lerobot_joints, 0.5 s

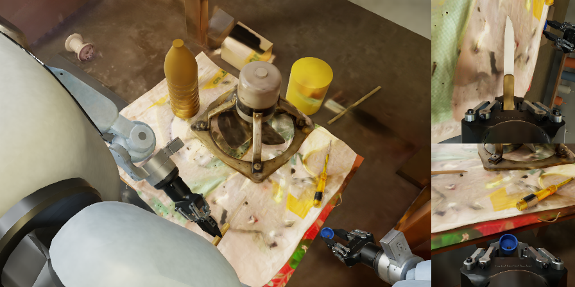R joints -29 48 -29 34 24 29 -58, 435 -315 -11, 17 68 -71, 97 -24 0, 30. L joints 26 -57 64 -81 -127 19 3, 250 -107 31, -2 -84 -54, 20 -54 82, 18. Camera 10 -300 959, 40 33 -86, 63 -77 0
{"right_j1.pos": -28.6, "right_j2.pos": 48.1, "right_j3.pos": -29.1, "right_j4.pos": 34.0, "right_j5.pos": 23.7, "right_j6.pos": 29.3, "right_j7.pos": -57.7, "right_grip.pos": 29, "left_j1.pos": 26.4, "left_j2.pos": -56.7, "left_j3.pos": 64.4, "left_j4.pos": -80.9, "left_j5.pos": -126.8, "left_j6.pos": 19.1, "left_j7.pos": 2.8, "left_grip.pos": 18}

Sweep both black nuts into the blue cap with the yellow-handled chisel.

{"right_j1.pos": -33.0, "right_j2.pos": 43.4, "right_j3.pos": -28.8, "right_j4.pos": 41.8, "right_j5.pos": 24.3, "right_j6.pos": 28.2, "right_j7.pos": -54.4, "right_grip.pos": 22, "left_j1.pos": 27.4, "left_j2.pos": -63.0, "left_j3.pos": 62.9, "left_j4.pos": -78.6, "left_j5.pos": -127.3, "left_j6.pos": 17.5, "left_j7.pos": -1.2, "left_grip.pos": 0}
